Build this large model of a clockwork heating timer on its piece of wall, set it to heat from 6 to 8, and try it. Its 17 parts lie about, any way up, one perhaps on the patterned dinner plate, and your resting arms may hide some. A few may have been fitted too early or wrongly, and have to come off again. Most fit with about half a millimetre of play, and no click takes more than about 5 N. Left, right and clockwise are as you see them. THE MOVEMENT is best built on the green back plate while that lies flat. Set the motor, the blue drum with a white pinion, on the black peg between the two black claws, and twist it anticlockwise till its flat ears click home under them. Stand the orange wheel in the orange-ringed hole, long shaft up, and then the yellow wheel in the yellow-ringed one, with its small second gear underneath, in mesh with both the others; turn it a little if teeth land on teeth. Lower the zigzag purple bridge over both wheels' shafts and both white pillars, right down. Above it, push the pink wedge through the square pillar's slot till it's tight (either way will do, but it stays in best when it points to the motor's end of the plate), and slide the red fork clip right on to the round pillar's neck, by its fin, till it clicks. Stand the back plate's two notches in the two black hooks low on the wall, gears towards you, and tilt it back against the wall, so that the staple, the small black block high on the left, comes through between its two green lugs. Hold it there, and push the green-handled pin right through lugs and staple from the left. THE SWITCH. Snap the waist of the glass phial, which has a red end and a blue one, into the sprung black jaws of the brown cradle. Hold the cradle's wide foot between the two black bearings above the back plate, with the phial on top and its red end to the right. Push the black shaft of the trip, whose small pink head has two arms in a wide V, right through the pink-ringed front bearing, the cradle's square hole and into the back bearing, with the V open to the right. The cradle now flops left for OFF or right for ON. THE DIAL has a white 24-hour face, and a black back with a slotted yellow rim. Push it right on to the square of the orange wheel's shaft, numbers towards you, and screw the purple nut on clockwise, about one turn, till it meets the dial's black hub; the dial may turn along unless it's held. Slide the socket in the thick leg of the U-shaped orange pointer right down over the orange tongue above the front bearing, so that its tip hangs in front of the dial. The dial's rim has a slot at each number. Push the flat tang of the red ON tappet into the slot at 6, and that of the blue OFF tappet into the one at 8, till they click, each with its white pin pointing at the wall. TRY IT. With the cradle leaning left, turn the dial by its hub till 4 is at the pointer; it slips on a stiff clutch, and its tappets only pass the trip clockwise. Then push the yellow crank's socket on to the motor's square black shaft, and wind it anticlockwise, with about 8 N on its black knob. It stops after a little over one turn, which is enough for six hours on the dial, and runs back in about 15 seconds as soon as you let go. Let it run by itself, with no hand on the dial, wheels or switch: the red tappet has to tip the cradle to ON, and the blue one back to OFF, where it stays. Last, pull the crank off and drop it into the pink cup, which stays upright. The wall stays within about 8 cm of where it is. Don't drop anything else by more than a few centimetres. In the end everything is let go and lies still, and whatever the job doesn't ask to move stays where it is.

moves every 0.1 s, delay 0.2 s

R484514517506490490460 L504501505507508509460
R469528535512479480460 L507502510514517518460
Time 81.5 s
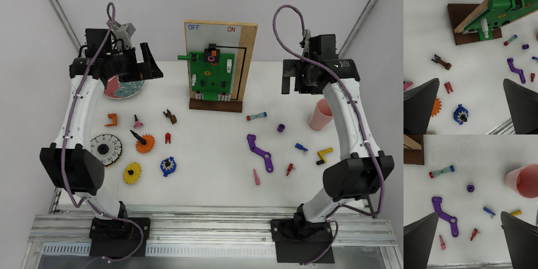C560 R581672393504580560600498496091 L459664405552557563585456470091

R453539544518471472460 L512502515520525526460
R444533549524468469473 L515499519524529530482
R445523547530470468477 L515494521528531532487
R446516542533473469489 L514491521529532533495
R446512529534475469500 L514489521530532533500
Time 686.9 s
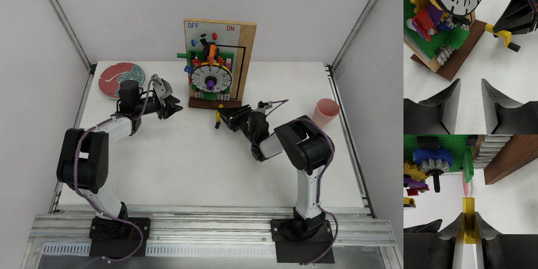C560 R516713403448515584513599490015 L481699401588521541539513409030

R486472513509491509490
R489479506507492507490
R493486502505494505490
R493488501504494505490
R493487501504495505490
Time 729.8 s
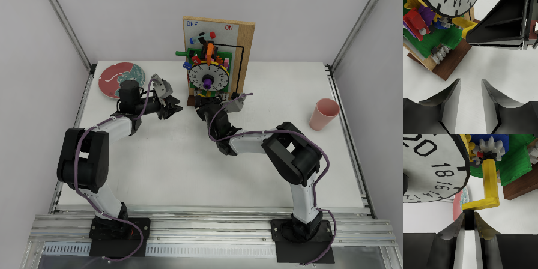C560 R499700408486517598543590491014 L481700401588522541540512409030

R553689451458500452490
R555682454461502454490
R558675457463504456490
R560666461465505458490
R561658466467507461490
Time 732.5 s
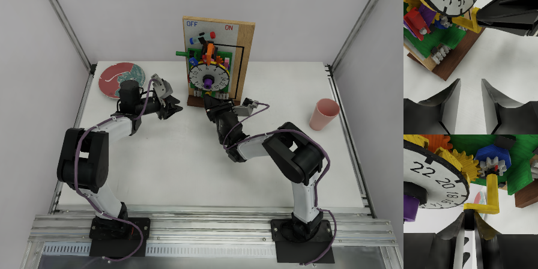C560 R507695407485503599530595501014 L481700401588522541540512409030

R481641454462482462490
R483649449463482463490
R488656448462483462490
R492664446461484460490
R497671445460485458490
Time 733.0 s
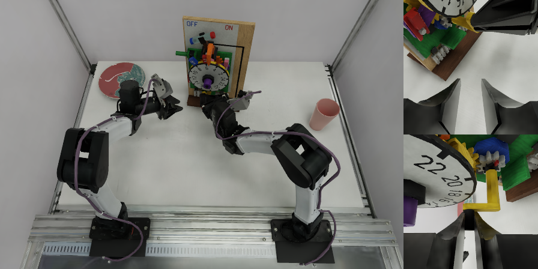C560 R503696407485516597541591491014 L481700401588522541540512409030

R503678443459486457490
R509683442458488455490
R516687441457489453490
R522690440457491452490
R529693439456492450490
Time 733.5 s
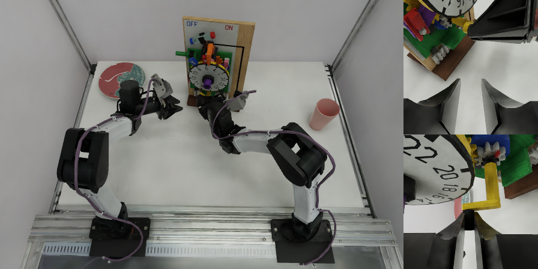C560 R500699408484518597543590490014 L481700401588522541540512409030

R535696439456493449490
R536692439456493449490
R541694438455494448490
R547693439455496448490
R547691439455496448490
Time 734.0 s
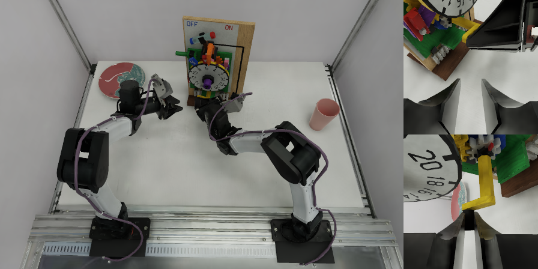C560 R499702408484519597544589490014 L481700401588522541540512409030

R552692439456498448490
R552689439456498448490
R556689440456499448490
R560689441456500448490
R560687441457500448490
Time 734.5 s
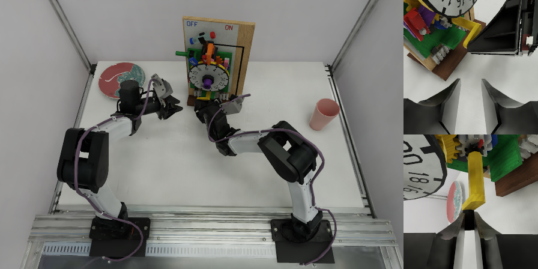C560 R499706408485520597546588488014 L481700401588522541540512409030

R561685440457500449490
R564685442458502449490
R563683442457501450490
R562681442457501450490
R562679442457501450490
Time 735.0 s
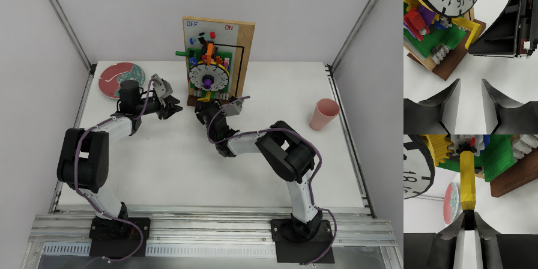C560 R499708408487521597547588488014 L481700401588522541540512409030

R561678442457501450490
R561678442457500450490
R560677442457500450490
R560677442457500450490
R560676442457500451490
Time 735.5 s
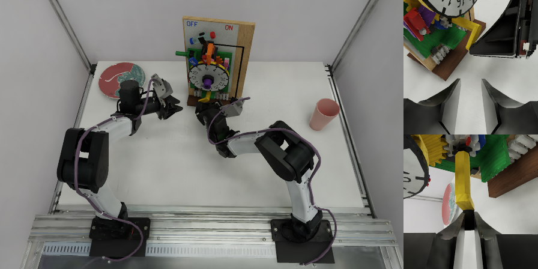C560 R500709408488521597547587487014 L481700401588522541540512409030

R560676442457500451490
R559676442457500451490
R559676442457500451490
R558672443457500452490
R557671443457499452490
R556670443457499452490
R556669443457499453490
R556669443457499453490
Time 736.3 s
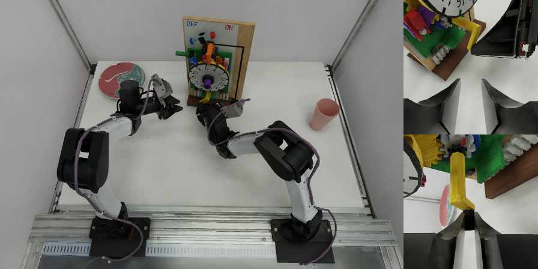C560 R501710408489521597548587487014 L481700401588522541540512409030

R555669443457499454490
R555668443457499454490
R555668443457499454490
R555668443457499454490
R563669445458502454490
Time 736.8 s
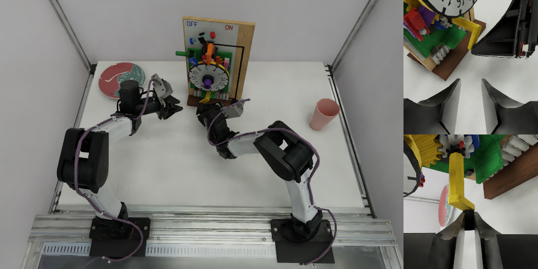C560 R501711408489521597549586487014 L481700401588522541540512409030

R572670447459505453490
R576667449460507454490
R578664451461508454490
R579660453461509455490
R580657455462510456490
R579652458463510457490
R578647460464511459490
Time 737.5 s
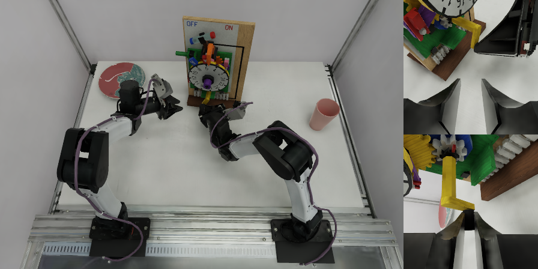C560 R504712407490519598547587488014 L481700401588522541540512409030

R576642462465511460490
R575638464466511461490
R574633466467510463490
R573629467467510464490
R571625469467510465490
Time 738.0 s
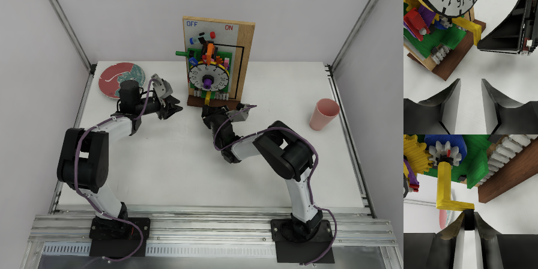C560 R507713407491517598546588489014 L481700401588522541540512409030

R570622470468510465490
R568623470467511465490
R565623470467510464490
R563623471466510464490
R562623471466510464490
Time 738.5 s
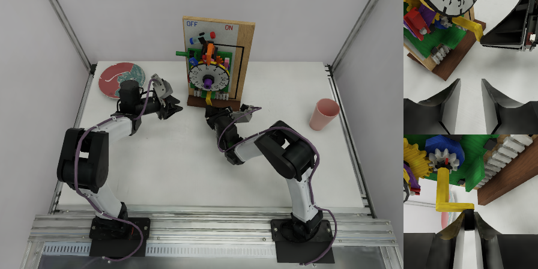C560 R509713407491516598544589490015 L481700401588522541540512409030

R562623471466510464490
R562624471466510464490
R562624471467510464490
R562624471467510464490
R560616472468509467490 L505490497499492498530
R557609474470508469490 L510480494498484495530
R553599476473507472490 L513471492497476493522
R549590480476507475490 L517461491499473492500
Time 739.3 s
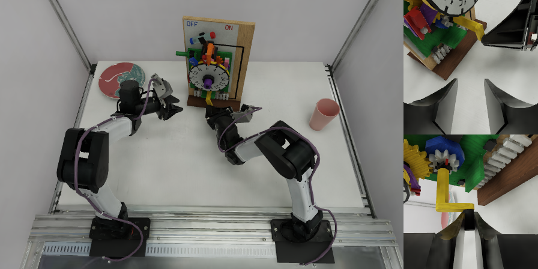C560 R510712406491516598544589490015 L481700400586523545544510411058

R542580482478505478490 L515459497499470491500
R536571485481504481490 L511464500498467491500
R531563486483503484490 L510472503495466491500
R525556488485502486490 L510477503494465491500
R520551488486500487490 L510480505493465491500
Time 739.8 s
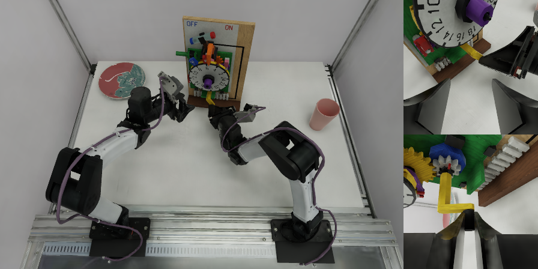C560 R512711406491515598543590490014 L491685396573516567567506426059

R515546489487499489490 L510477507494464491500
R512546489487498489490 L511471510496463491500
R509547488487497489490 L512472512497463491500
R508548489488497489490 L513479512496463491500
R508548489488497490490 L512489511494463492500
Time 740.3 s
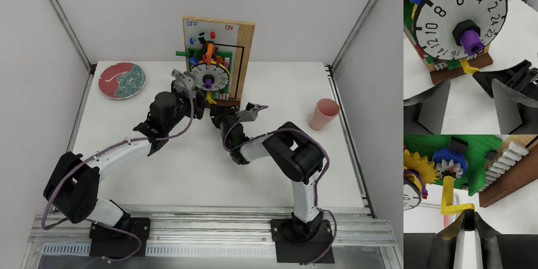C560 R514709406491516598544589490014 L500678394551516585586496449059

R507549489488497490490 L503497509494471495500
R507549489488497490490 L494500506496479497500
R507549489488497490490 L487502505498486499500
R507549489488497490490 L489501504499491500500
R507549489488497490490 L494500503500494500500
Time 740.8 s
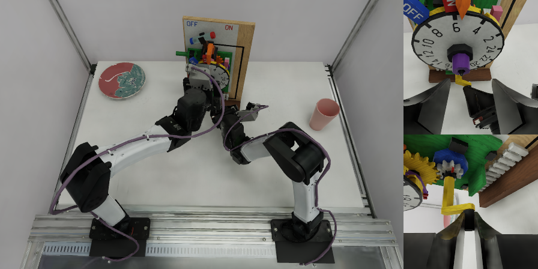C560 R514709406491516598544589490014 L507673397526517595596489476059

R507549489488497490490 L496499503500496499500
R507549489488497490490 L498498502500497499500
R507549489488497490490 L500499502
R507549489488497490490
R507549489488497490490
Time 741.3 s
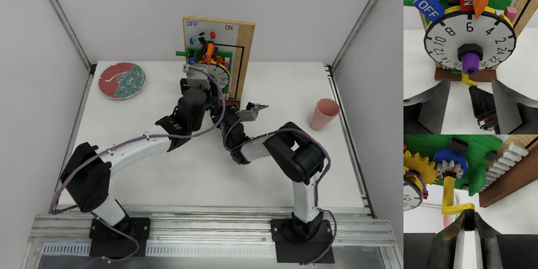C560 R514709406491516598544589490014 L504673397520517597598488482059

R507549489488497490490
R507549489488497490490
R507549489488497490490
R507549489488497490490
R507549489488497490490 L503501508500500499500
R507549489488497490490 L505503515
R507549489488497490490 L506503517501499498500
R507549489488497490490 L505503517
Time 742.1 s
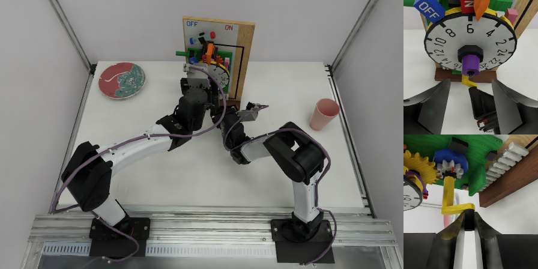C560 R514709406490516598544589490014 L505674398519517597598488483059

R507549489488497490490 L503500516
R507549489488497490490 L503494516502500496500
R507549489488497490490 L503491514503501496500
R507549489488497490490 L503492512503501496500
R507549489488497490490 L503494511502502497500
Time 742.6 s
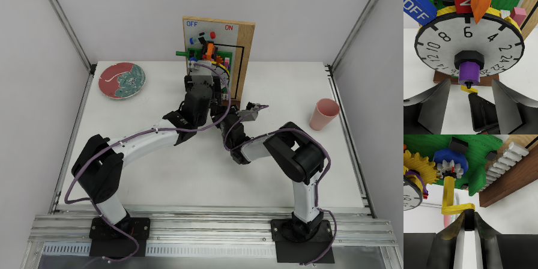C560 R514709406490516598544589490014 L506677404516519597598489486059

R507549489488497490490 L504495512502502497500
R507549489488497490490 L504495513502502497500
R507549489488498490490 L503495510502501498500
R507549489488498490490 L502495506502501498500
R507549489488498489490 L502493504502502498500
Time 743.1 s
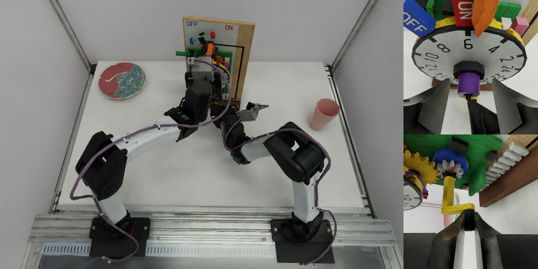C560 R514709406490516598544589490014 L507677407516518597598488486059

R507549489488498490490 L501493503502502498500
R507549489488498490490 L501493503502502498500
R507549489488498490490 L501493503502501498500
R507549489488498490490 L501493503502501498500
R507549489488498490490 L501494502
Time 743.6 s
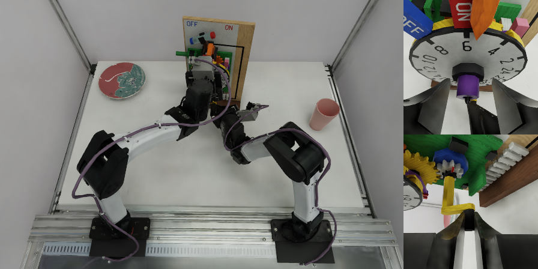C560 R514709406490516598544589490014 L507677408517518597598488485059

R507549489488498490490 L501496501
R507549489488498490490
R507549489488498490490
R507549489488498490490
R507549489488498490490
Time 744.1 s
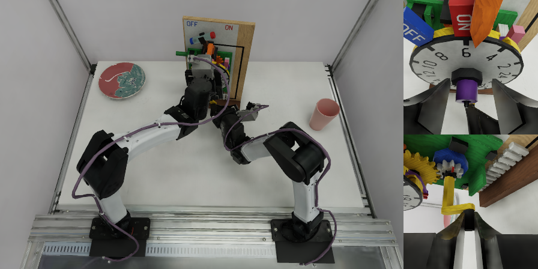C560 R514709406490516598544589490014 L508675408518516597598486484059

R507549489488498490490 L499500500500500500460
R507549489488498489490 L499500500500500500460
R507549489488498490490 L499500500500500500460
R507549489488498490490 L501500499500500500460
R507549489488498490490 L501500499500500500460
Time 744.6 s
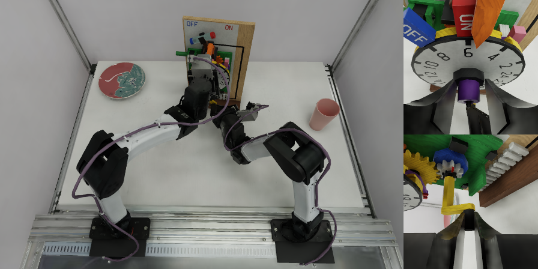C560 R514709406490516598544589490014 L507675409518516597598487485041

R507549489488498490490 L501500499500500500460
R507549489488498490490
R507549489488498490490
R507549489488497490490
R507549489488498490490
R507549489488498490490
R507549489488498490490
R507549489488498490490
R507548489488498490490
R507548489488498490490
R506547489488499489490
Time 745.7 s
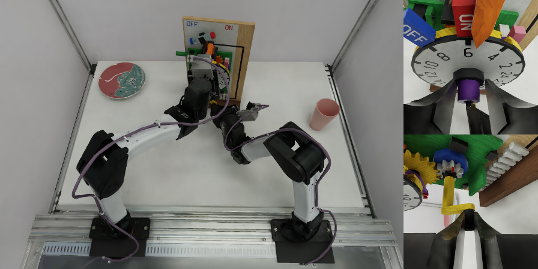C560 R514709406490516598543590490014 L507675409518516597598487484041

R506546489488499489490
R505546490488499489490
R505546490488499489490
R505546490488499488490
R504546490488500488490 L500500500499501494490
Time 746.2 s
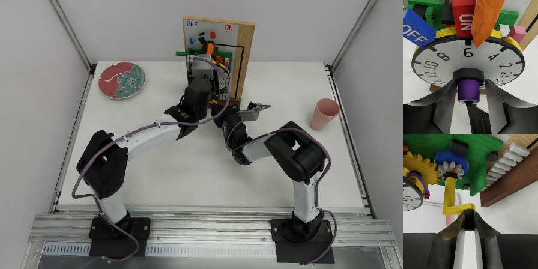C560 R514709406488515598542590491014 L508675409518516597598487484041

R504546490488500488490 L500500500498501488490
R504546490488500488490 L500500500497501483490
R505545490488500488490 L500501499497501478490
R505543490488500488490 L500500499497502476490
R506542490488501488490 L501500499497502475490
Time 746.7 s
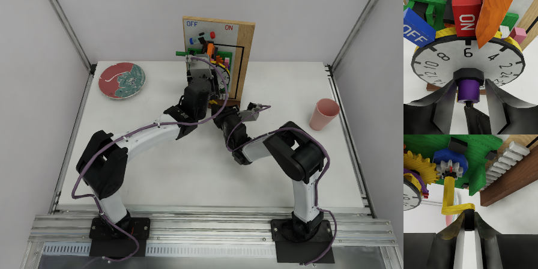C560 R514709406488515598542590492014 L508675409518517597597481485041

R506542490488501488490 L501500499496502475490
R506542490488501488490 L501500499496502474490
R506542490488501488490 L501500499497502479490
R506542490488501488490 L501501499498502485490
R506541490488501488490 L501500499499501490490
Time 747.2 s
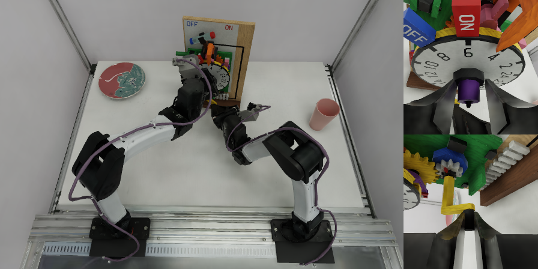C560 R514710406487515598542590492014 L507675409522515596589456486041

R506541490488501488490 L501501499499501493490
R506542490488501488490 L501501499499501494490
R506542490488501488490 L501501499499501494490
R506541490488501488490 L501501499500501494490
R506541490488501488490 L501501499500501494490
R504526494493501493490 L501501499499501491490
R502512497498501497490 L501501499499501489490
R502512497498501497490 L501500499499501489490
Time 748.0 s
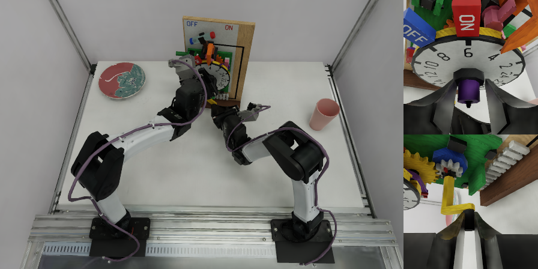C560 R514710406487515598542590492014 L507675409523515596587453487041

R499498501502502501490 L501501499499502491490
R497484505506502505490 L501500499499502492490
R497484505506502505490 L501501499499502493490
R497484505505502504490 L501499498500501497520
R497484505505502504490 L500498497500500500520
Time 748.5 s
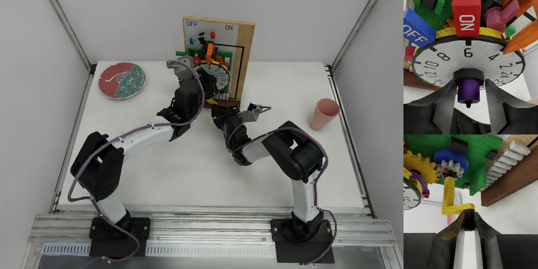C560 R514709405487513598541591493014 L507675409523515596585449487041

R497484505505502504490 L499497492500500500520
R497484504505502504490 L497497487
R494496500501500501531 L492496474
R491507496498498498531 L489495460
R492508496497498498528 L490497463
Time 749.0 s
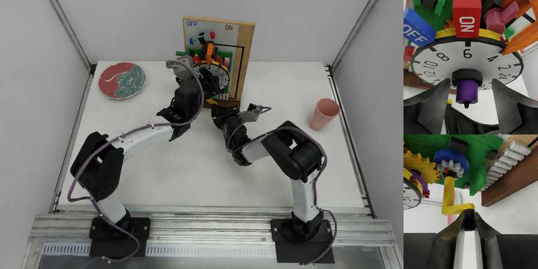C560 R514709406487512598540591494015 L507675408523514596585448487060

R491510492497497498500 L487497462499500501500
R490510487496497498500 L483503462497499503500
R490510487496497498500 L484513470495498505500
R492511480496496498500 L475516473492499508500
R495509475497495499500 L466520479490499511500
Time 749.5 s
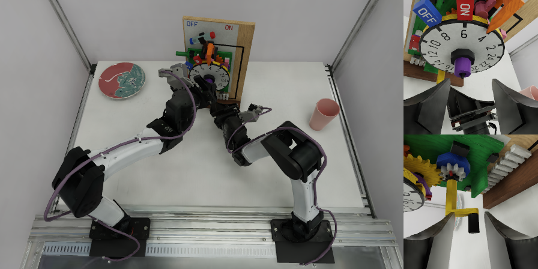C560 R514709405489511599540591494044 L504669394526512596583447484060

R497507473497495500500 L458528479487500514500
R498497478499493504496 L453530480486501516500
R498487485500491508500 L452533481485502517500
R499482489501489510500 L452538479483504519500
R496485492501489509500 L466538481485504517500
